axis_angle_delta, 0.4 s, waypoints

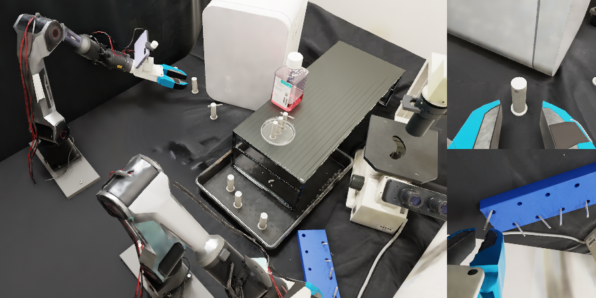R 181 -578 70, 48 -35 -80, 82 50 27, 16. L 483 235 61, 71 -51 -49, -58 -81 1, 38. Camera -108 -562 904, 44 44 -79, 71 -71 0

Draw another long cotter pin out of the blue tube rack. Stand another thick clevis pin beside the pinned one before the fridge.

right position: 0.7 0.0 -2.2; rotation: 0.15 0.98 -0.09 1.2; gripper: 1.5
left position: 1.6 -1.1 -1.0; rotation: 0.91 -0.32 -0.28 0.7; gripper: 3.9
